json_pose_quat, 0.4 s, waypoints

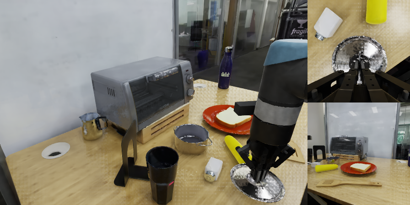R 260 89 80, 0 0 -100, -60 -80 0, 3. Camera 168 490 423, 69 -59 -41, -65 -76 -2
{"arm": {"position": [0.260, 0.089, 0.080], "rotation": [0.002, 0.949, -0.317, 0.001], "gripper": 0.003}}

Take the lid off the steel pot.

{"arm": {"position": [0.260, 0.090, 0.067], "rotation": [0.003, 0.949, -0.317, -0.001], "gripper": 0.000}}
